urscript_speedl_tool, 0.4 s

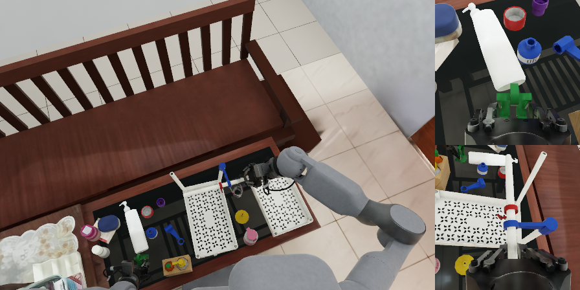R 72 1185 424, -54 84 8, -25 -25 93, 15. L -346 1437 153, -3 87 50, 100 1 4, 48. Camera 1461, -1 90 44, 100 1 0

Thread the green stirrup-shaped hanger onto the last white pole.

speedl(in_tool([0.000, 0.000, 0.000, 0.00, 0.00, 0.00]), a=5) # right
rq_move(255) # right
speedl(in_tool([0.017, 0.001, -0.033, 0.00, -0.01, 0.00]), a=5) # left
rq_move(248) # left
